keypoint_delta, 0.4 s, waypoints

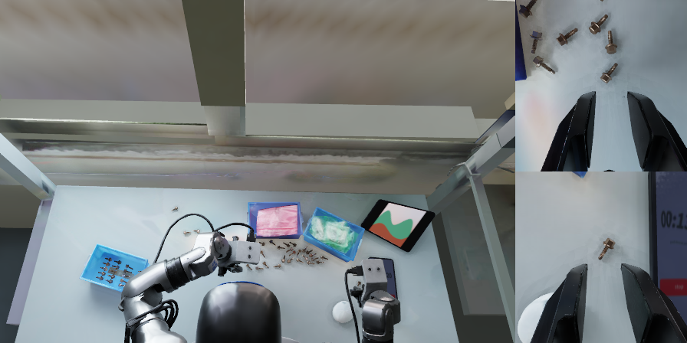R 280 998 175, -3 91 41, 100 2 4, 25. L -25 998 239, 40 92 -5, -9 -1 -100, 25. Camera 1031, 2 89 45, 100 -2 0

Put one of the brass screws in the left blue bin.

R501499501506499500497499500 L513516500501500506501500497
